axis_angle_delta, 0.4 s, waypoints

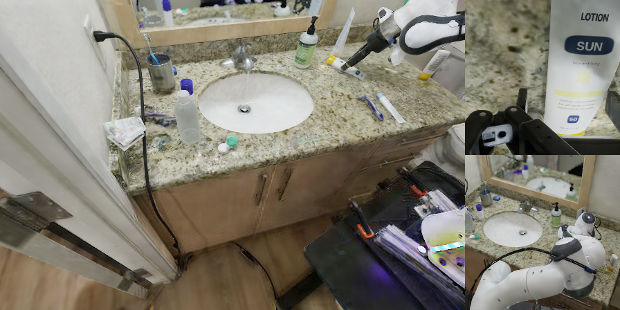R 628 -289 19, 46 15 -87, -32 95 -1, 74. Camera 144 570 509, 51 -34 -79, -52 -86 3

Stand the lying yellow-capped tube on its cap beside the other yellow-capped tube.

position: 0.0 0.6 -0.3; rotation: 0.54 -0.79 -0.29 1.4
